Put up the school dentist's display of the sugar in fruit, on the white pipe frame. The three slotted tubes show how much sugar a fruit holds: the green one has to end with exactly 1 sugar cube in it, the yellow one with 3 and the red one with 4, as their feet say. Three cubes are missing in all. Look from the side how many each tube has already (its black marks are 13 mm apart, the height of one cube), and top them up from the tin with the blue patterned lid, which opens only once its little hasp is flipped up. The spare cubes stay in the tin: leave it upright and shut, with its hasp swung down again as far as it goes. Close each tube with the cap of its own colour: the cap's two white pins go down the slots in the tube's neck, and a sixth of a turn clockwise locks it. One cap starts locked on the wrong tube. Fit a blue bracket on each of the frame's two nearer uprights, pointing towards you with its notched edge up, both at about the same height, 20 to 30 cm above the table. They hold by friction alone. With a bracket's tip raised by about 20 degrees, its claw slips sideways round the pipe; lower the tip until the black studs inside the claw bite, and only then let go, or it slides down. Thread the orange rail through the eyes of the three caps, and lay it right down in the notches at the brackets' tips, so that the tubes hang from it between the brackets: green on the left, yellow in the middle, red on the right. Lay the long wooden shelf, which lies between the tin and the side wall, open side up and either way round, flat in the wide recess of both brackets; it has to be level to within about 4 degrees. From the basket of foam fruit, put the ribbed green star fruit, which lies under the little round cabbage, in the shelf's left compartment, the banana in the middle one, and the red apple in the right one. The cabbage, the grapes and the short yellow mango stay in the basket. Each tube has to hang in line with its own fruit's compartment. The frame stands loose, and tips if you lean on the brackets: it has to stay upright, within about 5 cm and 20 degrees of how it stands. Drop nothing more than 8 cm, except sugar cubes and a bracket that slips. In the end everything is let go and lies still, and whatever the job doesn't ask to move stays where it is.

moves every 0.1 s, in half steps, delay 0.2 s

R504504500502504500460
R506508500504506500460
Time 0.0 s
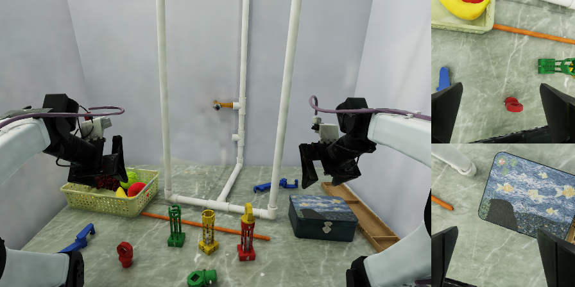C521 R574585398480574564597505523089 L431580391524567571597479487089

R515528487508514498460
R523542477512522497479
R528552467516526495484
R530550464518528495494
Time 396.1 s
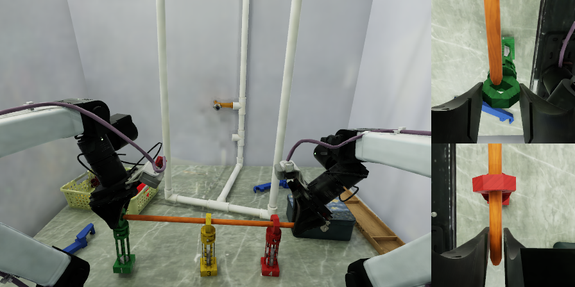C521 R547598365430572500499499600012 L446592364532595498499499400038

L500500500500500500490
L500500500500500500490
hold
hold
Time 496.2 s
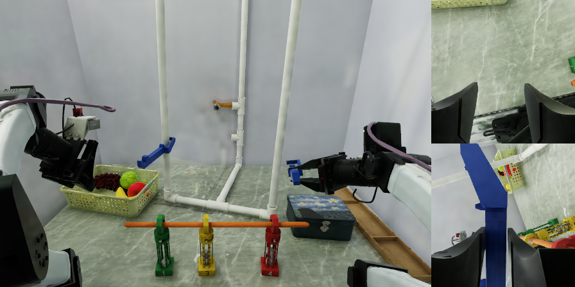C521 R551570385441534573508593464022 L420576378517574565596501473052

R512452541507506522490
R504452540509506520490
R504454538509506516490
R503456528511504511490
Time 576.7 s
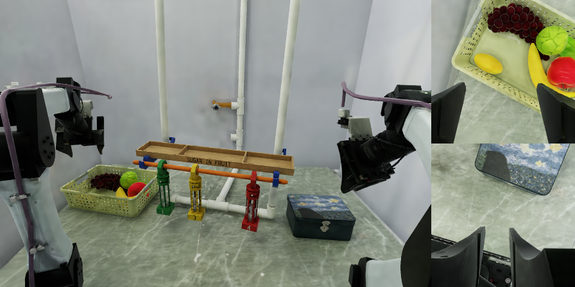C521 R581574375481574564596500528025 L394578432479570568596501528082

L554550545491508480500
L556542547495508480500
L561540555495508478500
L548522550499508482500
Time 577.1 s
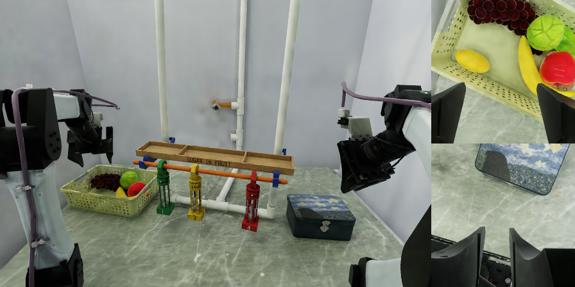C521 R581574375481574564596500528025 L401590436487578561597497525082

L549520554501508482500
L549522554501508480500
L557532559499510478500
L549522552499508482500
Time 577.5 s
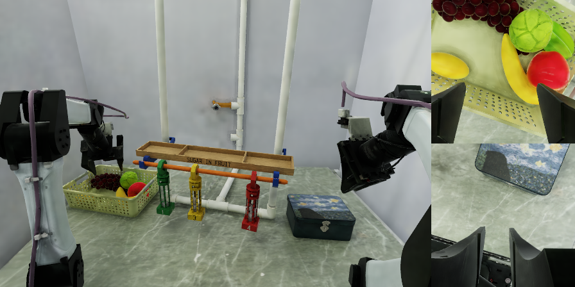C521 R581574375481574564596500528025 L407599441495583556597491522082

L543526554499508482500
L535524560501508484500
L529512553503506486500
L522516547504504490500
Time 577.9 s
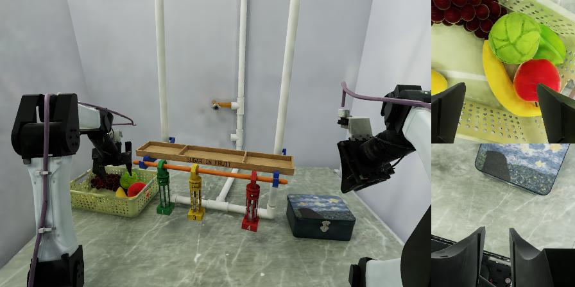C521 R581574375481574564596500528025 L413607447503586551597485519082

L520514543508504494500
L516510549512502495500
L517510553514502495500
L514504547512502495500
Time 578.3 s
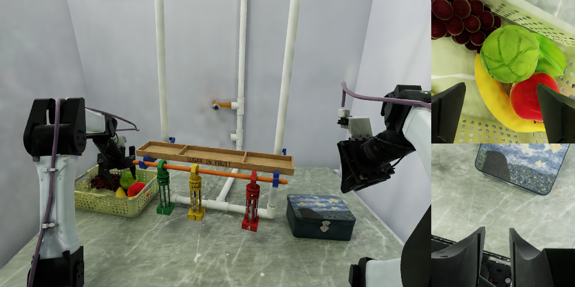C521 R581574375481574564596500528025 L414614451505587548597484519082

L514498545512502495500
L512492543512502495500
L514490541514502495500
L514492539512502495500
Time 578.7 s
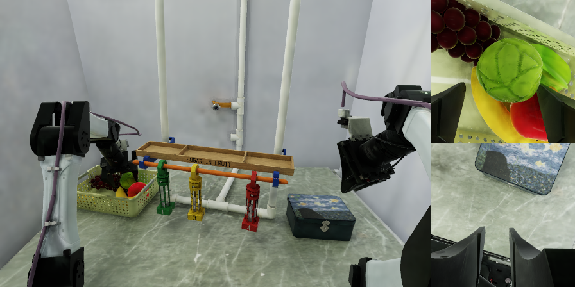C521 R581574375481574564596500528025 L414618453506588548597484518082

L514492535512500495500
L514494533510500496500
L514494531510502496500
L513492529510502496500
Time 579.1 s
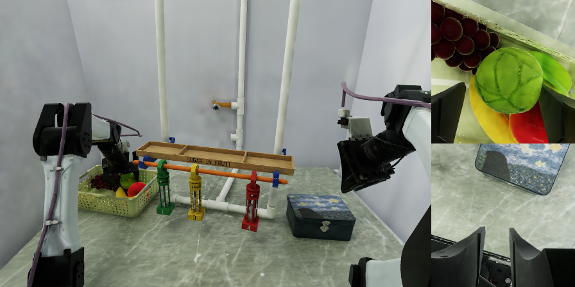C521 R581574375481574564596500528025 L415620455506587549597483518082

L513486527510502496500
L511482527510502496500
L513480527510502496500
L513480527510502496500
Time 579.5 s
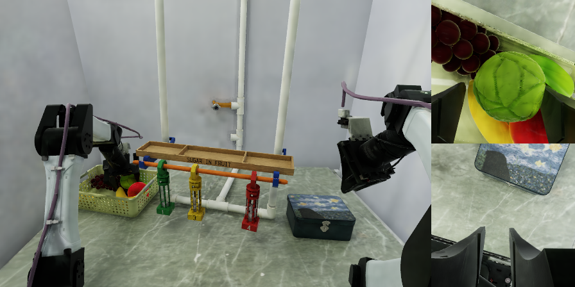C521 R581574375481574564596500528025 L415622455506587548597483518082

L513480525510502496500
L511482521508502498500
L509488514506500498500
L504492508
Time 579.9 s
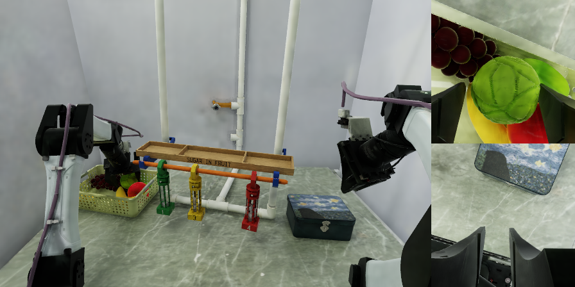C521 R581574375481574564596500528025 L416620458507586550597482518082

hold
hold
L498502498500500500494
L498502498500500500494
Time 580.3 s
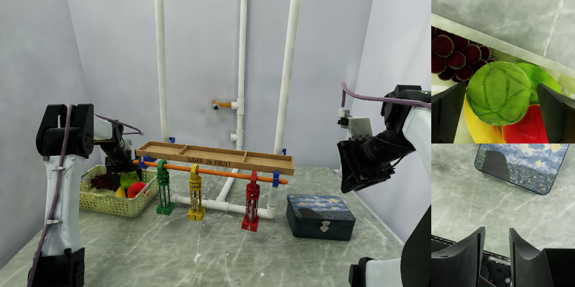C521 R581574375481574564596500528025 L417619459508585552597481517082

L498502498500500500488
L498502498498500500488
L498502496498500500488
L498502496498500500488
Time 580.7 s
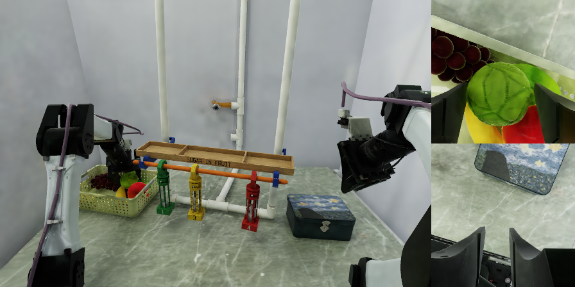C521 R581574375481574564596500528025 L417619459508585552597480517069

L498502496498500500488
L498502496498500500488
L500502496498500500488
L500502496498500500494
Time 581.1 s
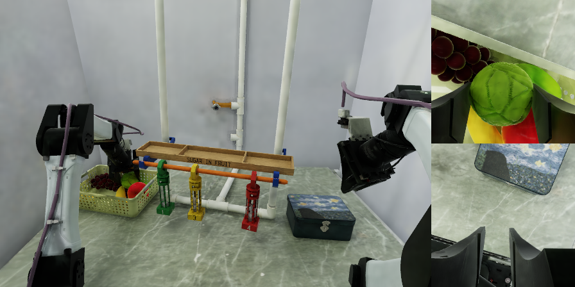C521 R581574375481574564596500528025 L417619459508585552597480517063

L500502496498500500494
L498502496498500500494
L500502496498500500504
hold
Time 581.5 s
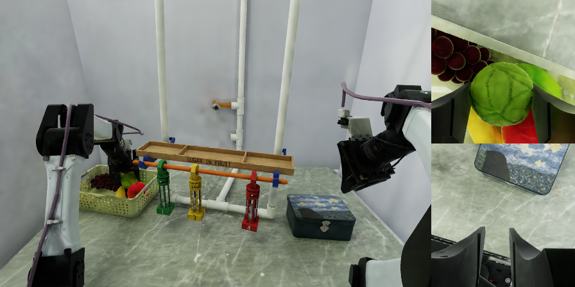C521 R581574375481574564596500528025 L417619459508585552597480517063

hold
hold
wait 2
L500502498
L500494494498500500500
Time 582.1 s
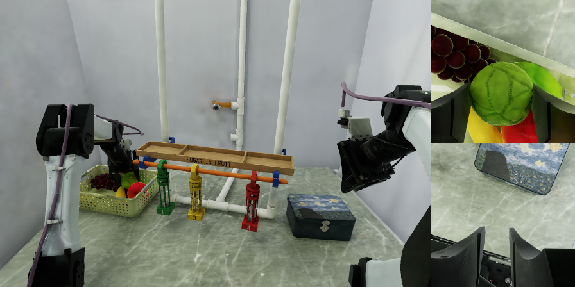C521 R581574375481574564596500528025 L417619459508585552597481517063

L500486490496500500500
L499464484
L499440482496500500500
L495418482496498502500
L493400484498494504500
L471410479494484510500
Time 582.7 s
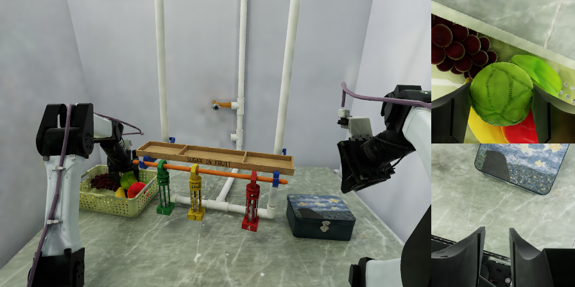C521 R581574375481574564596500528025 L417617456508588547596481518063

L446428471489474515500
L422460462485466519500
L406484461485464519500
L394508457483464519500
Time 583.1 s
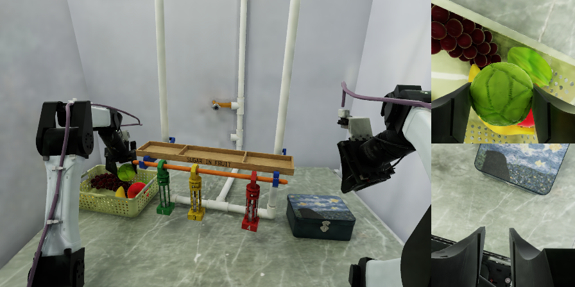C521 R581574375481574564596500528025 L414607455503590544596484524063

L396524463481462519500
L407532473481462519500
L429532481485470517500
L453540490489478515500
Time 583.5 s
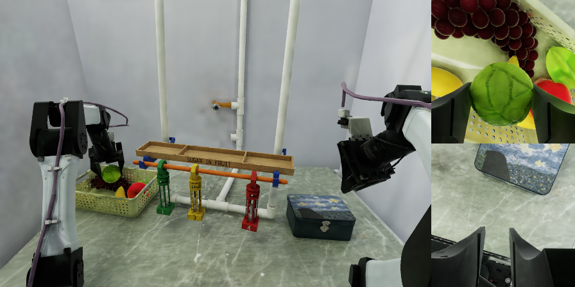C521 R581574375481574564596500528025 L399610450491593536591493540063

L470536497494484510500
L480530503498488510500
L482534503500492508500
L484536501500494508500
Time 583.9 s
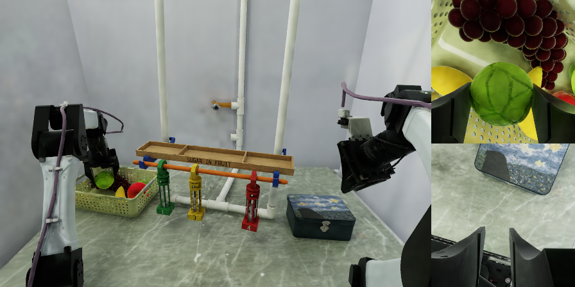C521 R581574375481574564596500528025 L396614449486594531589498546063

L488538497500494506500
L488536497500494506500
L488530499500494506500
L488528497498494506500
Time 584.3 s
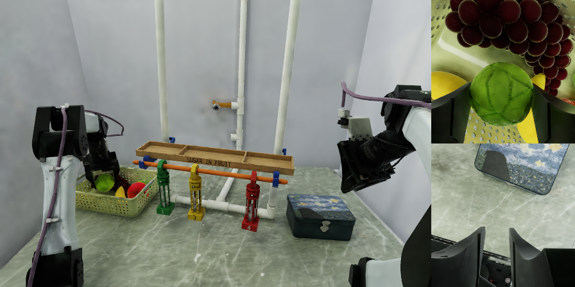C521 R581574375481574564596500528025 L395618449485594531588499547063

L488528495498494506500
L489532489496494504500
L489528489494494504500
L490522491496494506500
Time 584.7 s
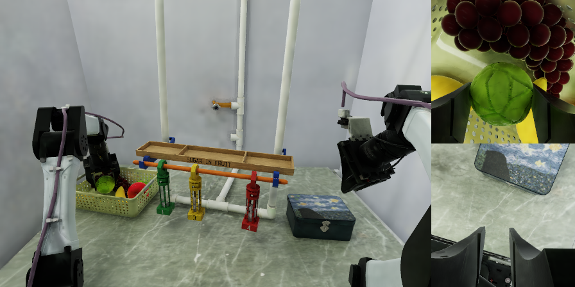C521 R581574375481574564596500528025 L395620449485594531588498547063

L488518495498494506500
L488512495498494506500
L488512495498496506500
L490512493498496506500
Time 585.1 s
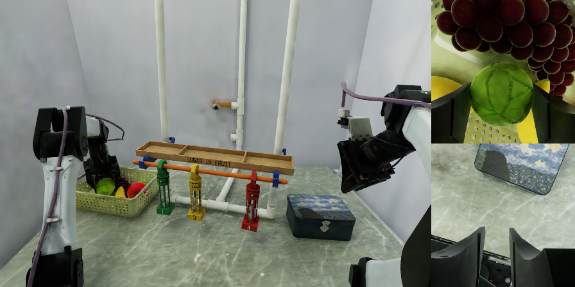C521 R581574375481574564596500528025 L395621449485594530588499547063

L490512493498496504500
L492510494
L494500500
L494498502
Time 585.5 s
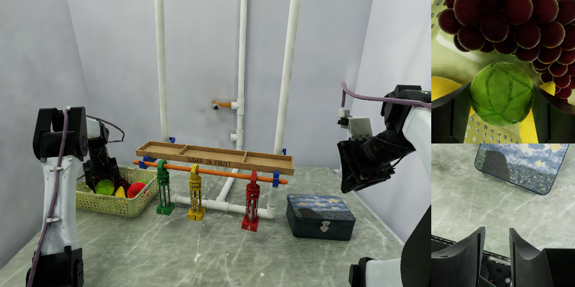C521 R581574375481574564596500528025 L395623448483594528588501548063

hold
hold
hold
hold
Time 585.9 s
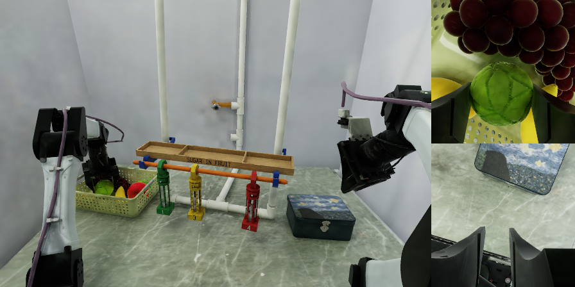C521 R581574375481574564596500528025 L394623448482594529587501549063

hold
hold
L502500500500500500518
L502500500500500500518
L502500500500500500515
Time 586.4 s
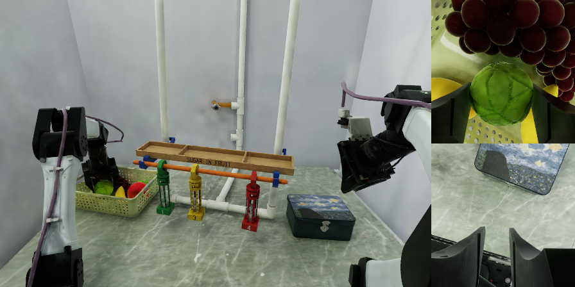C521 R581574375481574564596500528025 L394623448482594529587501549064

hold
hold
hold
hold
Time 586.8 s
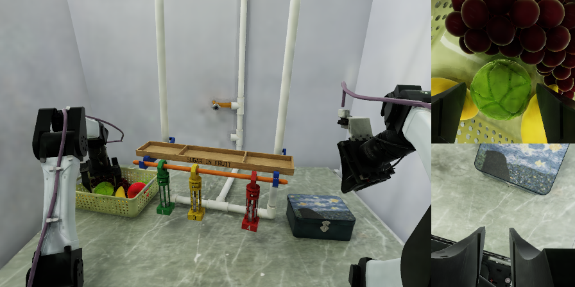C521 R581574375481574564596500528025 L394623448482594529587501549080

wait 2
L502496500
L502492500
L502478498
L502464494
L504438492
L504412490
L511386487506504498500
L521370483510506496500
L544396464512512491500
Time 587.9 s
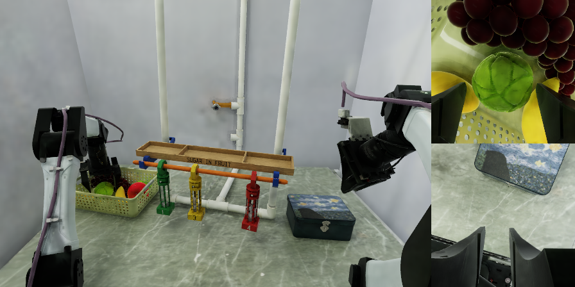C521 R581574375481574564596500528025 L394620447483595526587502550080

L562426457511516487500
L574462452511518483500
L568484467509518486500
L557494483511516485500
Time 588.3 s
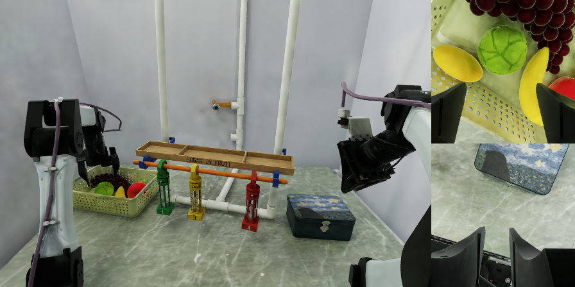C521 R581574375481574564596500528025 L398610441485595529588499548080

L548490494513516487500
L542486498515514489500
L538480500516514491500
L534476504516514493500
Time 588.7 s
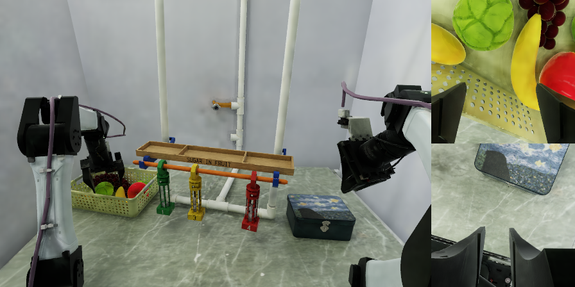C521 R581574375481574564596500528025 L406613434493596528590493544080

L532476504516512493500
L528478505514512493500
L528482505514512493500
L526484509514514491500
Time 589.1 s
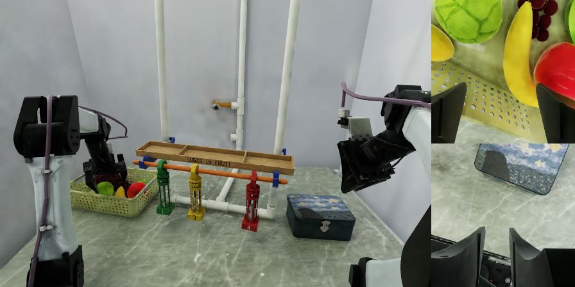C521 R581574375481574564596500528025 L409614433496595531590490542080

L524484509512514491500
L521480511512512493500
L517476511512510495500
L514476507510510498500
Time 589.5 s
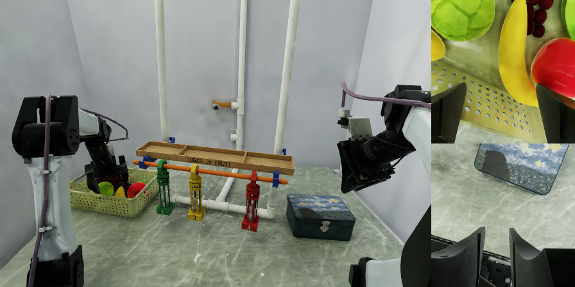C521 R581574375481574564596500528025 L411615433499595533591487539080

L514476507510510498500
L514474507510510498500
L512476507508508498500
L508484504506506498500
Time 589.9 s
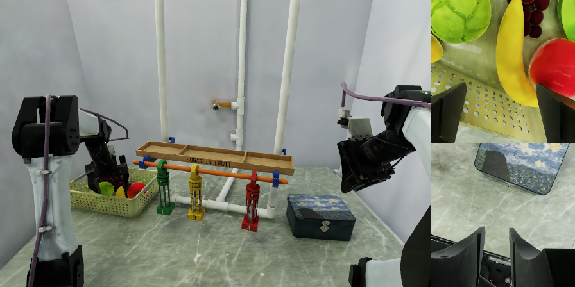C521 R581574375481574564596500528025 L411615434500594534591486538080

L504494502
hold
hold
hold
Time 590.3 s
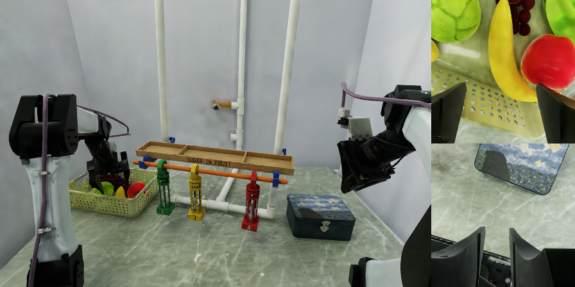C521 R581574375481574564596500528025 L413612434502593537593484534080

hold
L494504500496492506494
L490508502493486514494
L492508506491482518488
L495510512489482523488
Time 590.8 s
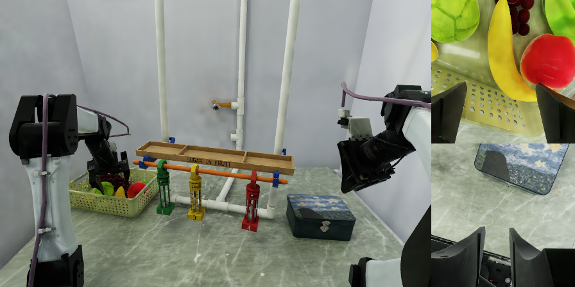C521 R581574375481574564596500528025 L413612434502593537593484534077

L493510516489480523488
L489514519487480523488
L489522513487482519488
L489524511489484515489
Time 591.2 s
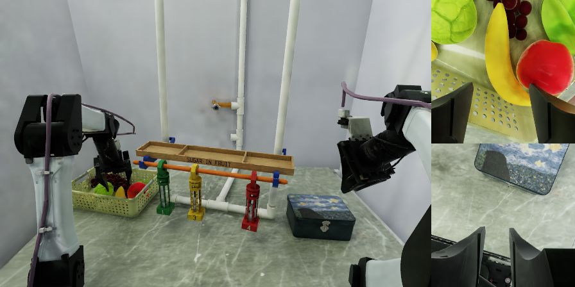C521 R581574375481574564596500528025 L414612437492593536592493538060

L488524509491488510494
L489522511493490510500
L491518510492490508500
L491520510494492508500
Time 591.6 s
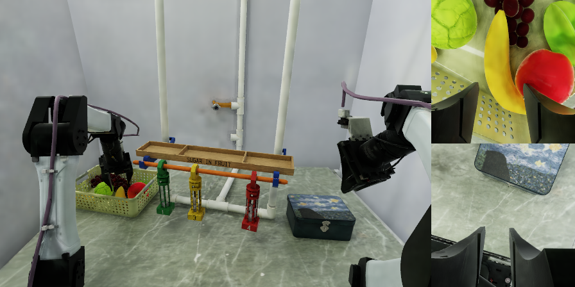C521 R581574375481574564596500528025 L414614439488593533591497541049

L491522512494492506500
L489526511496494506500
L487528515496494504500
L489528515498494504500
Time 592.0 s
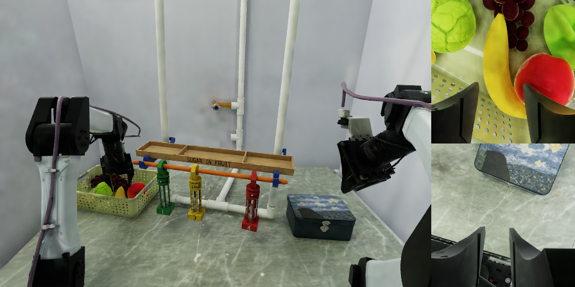C521 R581574375481574564596500528025 L415615439487594532591499541049

L489532515496494504500
L487534515496494504500
L487536513496494504500
L487538513496494504500
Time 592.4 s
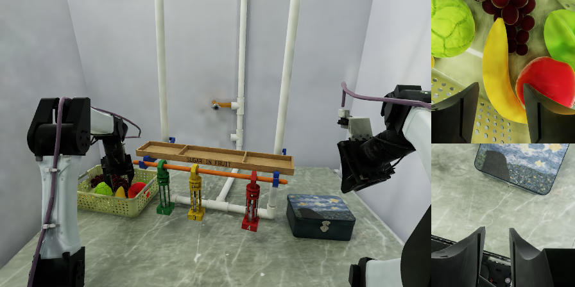C521 R581574375482574564596500528025 L414616440486593533591499541049

L489534511496494504500
L486536509496494502500
L486538507494494502500
L486542507494494502500
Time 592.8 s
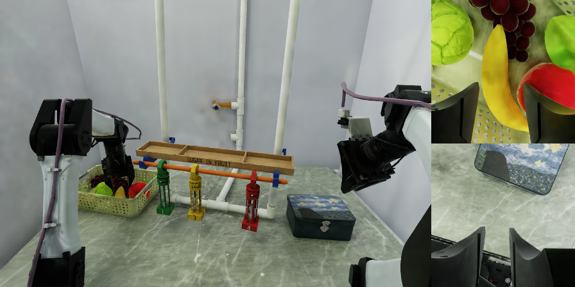C521 R581574375482574564596500528025 L414618442486593534591499541049

L488546507494496502500
L490542504494496502500
L490542502492496502500
L490546498492496502500
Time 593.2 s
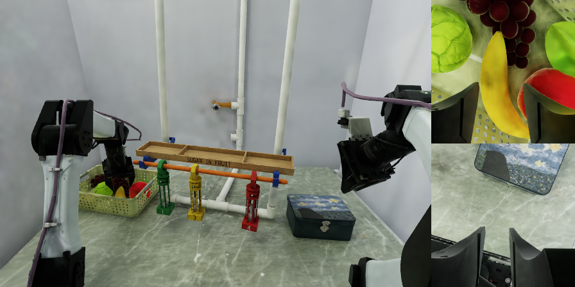C521 R581574375482574564596500528025 L414620443485593535591499542049

L488550499490496502500
L488552499490496502500
L490548496490496502500
L490548493490496502500
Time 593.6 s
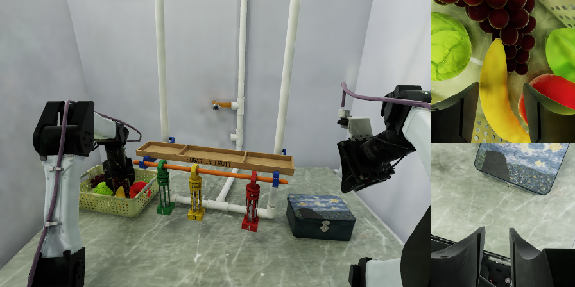C521 R581574375482574564596500528025 L413622444485593535591499542049

L490548491488496501500
L492548490488496501500
L492546490488496501500
L493542488488496503500
